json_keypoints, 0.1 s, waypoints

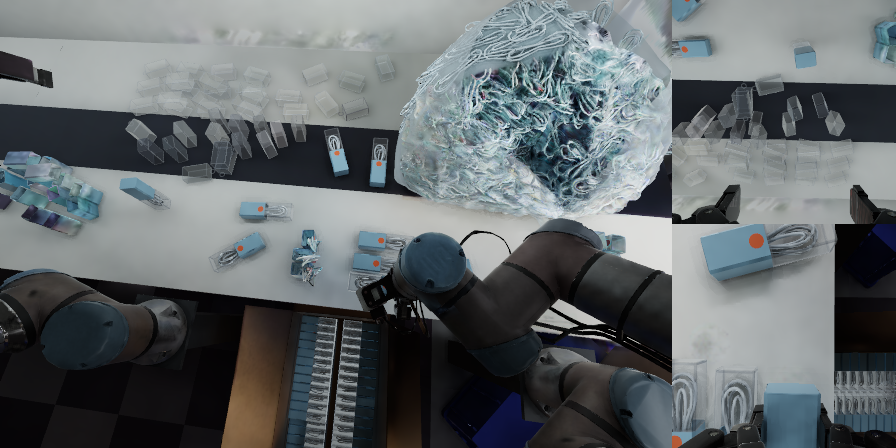R 162 -104 80, -1 0 -100, -100 1 1, 42. L 379 535 420, 48 0 -88, 0 100 0, 87. Camera 84 -8 754, 30 9 -95, 12 -99 -6
{"right": {"points": [162.9, -103.3, 200.1, 193.3, -103.7, 80.0, 131.1, -103.3, 80.3]}, "left": {"points": [320.9, 534.8, 524.9, 378.5, 588.4, 419.6, 378.7, 480.9, 419.8]}}

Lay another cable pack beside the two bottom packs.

{"right": {"points": [162.8, -104.1, 171.1, 187.3, -104.8, 51.2, 138.8, -104.0, 51.1]}, "left": {"points": [320.9, 534.8, 525.0, 378.5, 588.4, 419.6, 378.7, 480.9, 419.9]}}
